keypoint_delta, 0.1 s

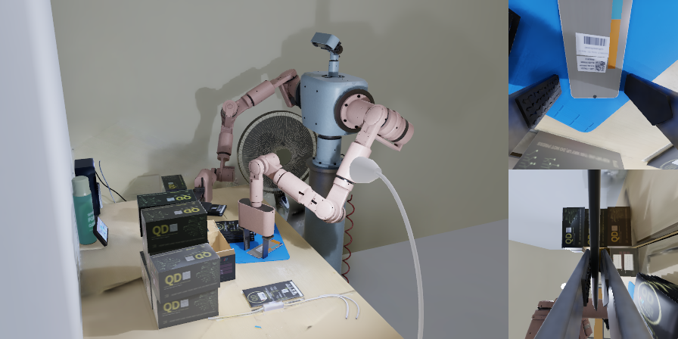R -228 746 1665, -14 0 -99, 0 100 0, 10. L 6 873 1528, 0 100 1, 75 1 -66, 80. Camera 890, 0 34 94, 100 0 0

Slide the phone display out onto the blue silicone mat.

R500502500499512501499492501 L501504500496499503504500495
